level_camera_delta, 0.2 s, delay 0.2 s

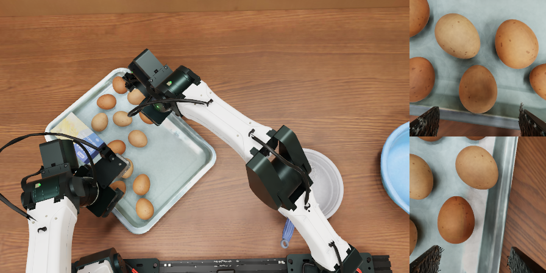R -132 813 375, -31 91 27, 61 -3 80, 50. L -236 814 158, 16 96 23, 79 1 -61, 63. Camera 898, -1 94 34, 100 1 0

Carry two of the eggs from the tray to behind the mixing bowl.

R483509495497495503501 L500508504501501496501
